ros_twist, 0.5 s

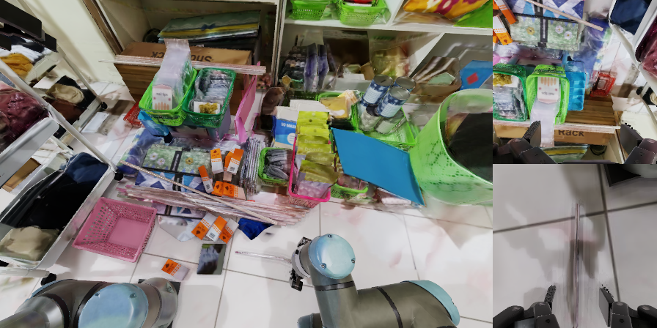R 141 -128 33, 2 5 -100, -95 30 -1, 50. L 440 441 551, 55 0 -84, -1 100 0, 87. Camera 77 0 750, 51 6 -86, 7 -100 -3

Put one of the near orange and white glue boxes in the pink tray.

right_twist: {linear: {x: 0.008, y: 0.015, z: 0.049}, angular: {x: 0.00, y: 0.00, z: 0.00}}
right_gripper: {position: 0.050}
left_twist: {linear: {x: 0.000, y: 0.000, z: 0.000}, angular: {x: 0.00, y: 0.00, z: 0.00}}
left_gripper: {position: 0.087}
